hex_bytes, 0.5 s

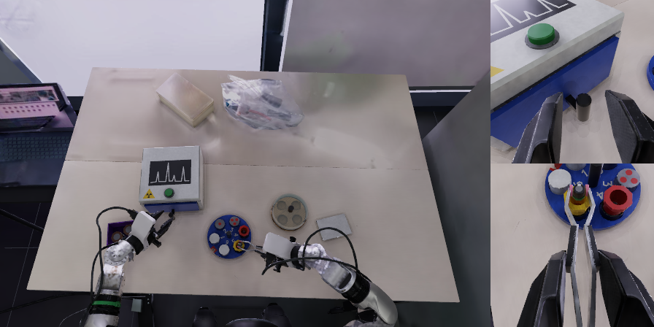R 59 911 172, -67 71 23, 32 0 95, 23. L -222 902 267, 53 40 75, 82 1 -58, 32. Camera 985, 0 90 43, 100 0 0

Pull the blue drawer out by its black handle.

800800800800800800D897EC7E581581A82F7C89F9
